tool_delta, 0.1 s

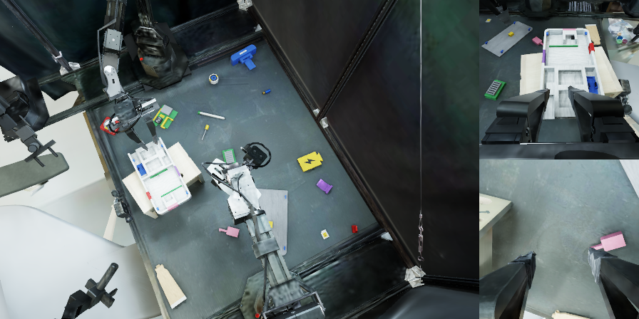R -29 871 184, -11 99 10, 77 15 -62, 43. L -258 843 313, 39 59 -71, -88 0 -48, 23. Camera 1037, 0 95 30, 100 0 0

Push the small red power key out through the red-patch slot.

R510532500503501498501 L510500515500501500499
